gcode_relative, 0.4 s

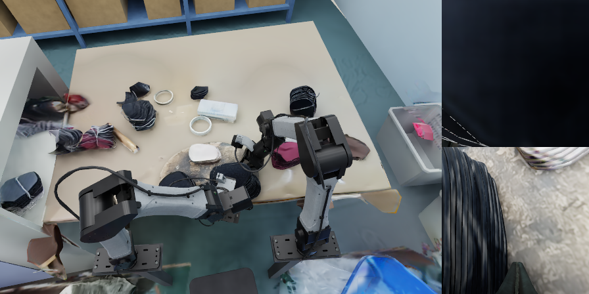R 289 -105 28, -16 65 -75, 89 -24 -39, 0. L 139 -24 27, 38 -11 -92, -31 -95 -1, 83. Camera -162 -13 861, 54 -2 -84, -7 -100 -2

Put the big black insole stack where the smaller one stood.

T1 G91 G1 X-21.3 Y12.7 Z4.1 A3.3 B3.4 C1.3 S0.0
T2 G91 G1 X16.1 Y-4.8 Z11.8 A-1.5 B-3.8 C1.8 S83.3
